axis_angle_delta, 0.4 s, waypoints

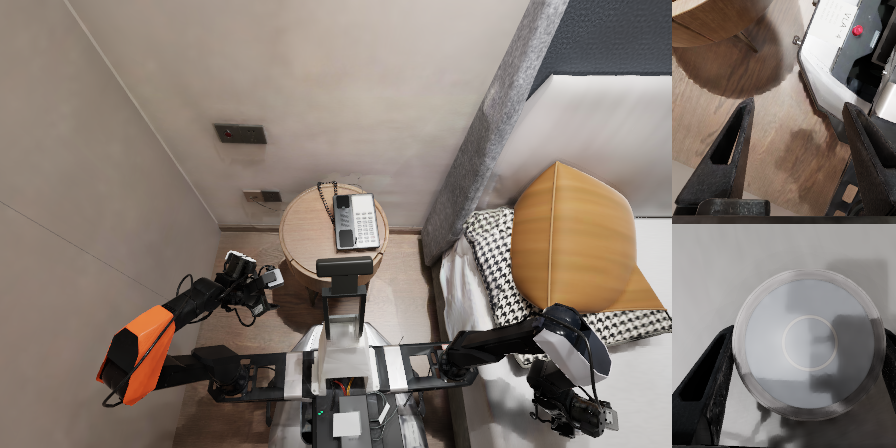R -179 -591 161, -28 -64 -71, -92 39 1, 79. L 168 198 248, 17 -47 -87, -94 -34 0, 55. Camera -99 28 1119, 50 -3 -87, -6 -100 0

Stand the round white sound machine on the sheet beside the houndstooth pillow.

right position: -0.1 -0.1 0.0; rotation: -0.80 0.58 0.17 0.4; gripper: 6.7
left position: 0.0 0.0 0.0; rotation: 0.97 -0.24 -0.06 0.1; gripper: 5.6
